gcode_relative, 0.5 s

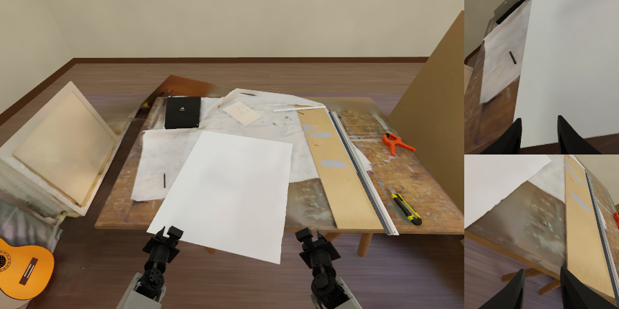R 516 -217 105, 91 -16 -39, 11 -80 59, 31. L 554 293 82, 93 0 -36, -21 -80 -56, 32. Base. Camera 158 58 850, 71 0 -70, -1 -100 -1

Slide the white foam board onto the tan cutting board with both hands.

T1 G91 G1 X-42.5 Y57.4 Z-17.2 A-16.2 B-5.0 C7.9 S32.1
T2 G91 G1 X-19.1 Y4.0 Z-22.4 A15.7 B-8.3 C-12.3 S32.1
